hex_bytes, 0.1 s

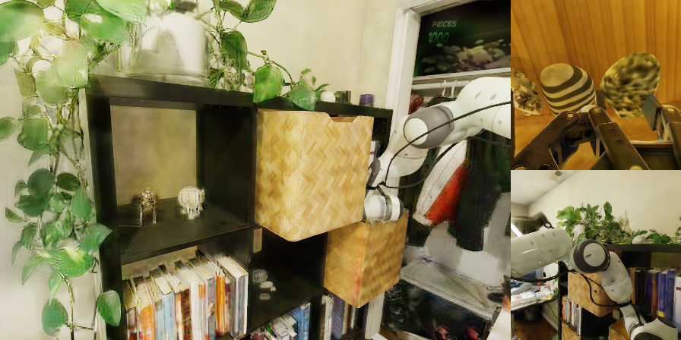R 517 575 966, 0 99 -11, 90 5 43, 40. Camera 646, 1 18 98, 100 -3 0

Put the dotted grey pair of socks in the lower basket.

8008008007F8809800FFF
